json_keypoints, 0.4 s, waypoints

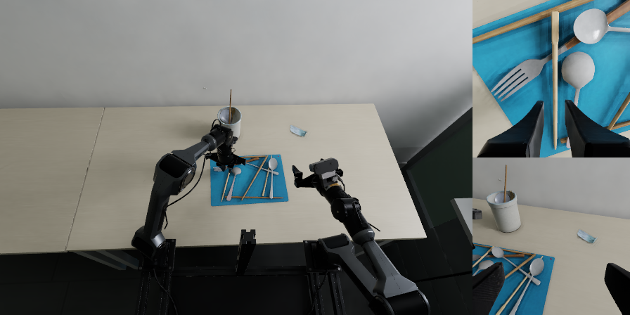R 252 -233 245, 87 23 -44, 26 -97 1, 100. L 336 53 58, -11 -9 -99, -23 -97 11, 21. Camera -188 39 1046, 51 -2 -86, 0 -100 2
{"right": {"points": [147.2, -260.5, 297.6, 235.9, -174.8, 244.9, 267.1, -290.4, 245.5]}, "left": {"points": [349.1, 64.0, 177.0, 331.2, 33.5, 60.5, 340.7, 73.3, 55.9]}}

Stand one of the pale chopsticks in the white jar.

{"right": {"points": [147.0, -260.9, 297.1, 235.8, -175.3, 244.4, 266.8, -291.0, 245.0]}, "left": {"points": [346.1, 62.7, 172.3, 323.5, 33.2, 56.3, 332.6, 73.4, 51.7]}}
